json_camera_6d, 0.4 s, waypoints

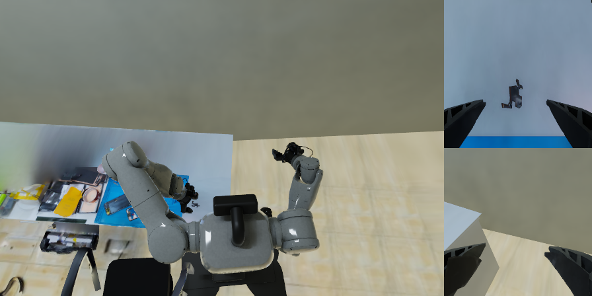R 312 6 1252, -28 -39 88, 95 -26 19, 79. L -155 290 1254, 29 50 82, -10 87 -49, 76. Camera 1276, 0 -49 -87
{"right": {"position": [0.312, 0.006, 1.252], "rotation": [-0.153, -0.885, -0.439, 0.949, -0.256, 0.185], "gripper": 0.079}, "left": {"position": [-0.155, 0.290, 1.254], "rotation": [0.951, -0.064, -0.302, -0.098, 0.866, -0.490], "gripper": 0.076}}

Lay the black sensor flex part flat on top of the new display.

{"right": {"position": [0.312, 0.006, 1.252], "rotation": [-0.153, -0.885, -0.439, 0.949, -0.256, 0.185], "gripper": 0.079}, "left": {"position": [-0.155, 0.297, 1.267], "rotation": [0.951, -0.062, -0.302, -0.097, 0.869, -0.486], "gripper": 0.056}}
